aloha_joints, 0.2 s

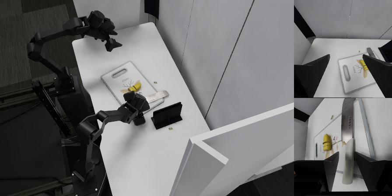R joints 32 111 59 2 -20 40, 355 2 41, 33 61 -72, 10 -78 -62, 40. L joints 1 70 76 -45 0 -1, 353 297 276, 78 1 -63, 2 -100 1, 86. Camera 181 -699 1285, 17 50 -85, 95 -33 0
[0.016, 1.221, 1.318, -0.779, 0.007, -0.013, 1.00, 0.558, 1.931, 1.022, 0.034, -0.353, 0.706, 0.46]

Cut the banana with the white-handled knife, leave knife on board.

[0.016, 1.221, 1.318, -0.779, 0.007, -0.013, 1.00, 0.549, 1.895, 1.005, 0.012, -0.357, 0.701, 0.46]
